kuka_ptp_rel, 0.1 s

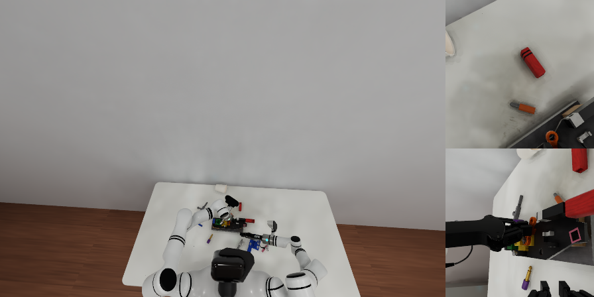R joints 16 101 -118 -39 132 65 -45, 302 -90 81, 23 88 -41, 1 -42 -91, 16. L joints -77 -108 145 52 -73 -58 -26, 394 -12 84, 14 -10 -98, -60 -80 0, 11. Camera -51 22 1338, 66 3 -75, 4 -100 0

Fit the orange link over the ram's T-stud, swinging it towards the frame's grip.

R: GRIP(16.6)
L: PTP_REL {A1 0.15, A2 0.06, A3 -0.25, A4 -0.52, A5 -1.05, A6 0.16, A7 5.16}
L: GRIP(0.0)
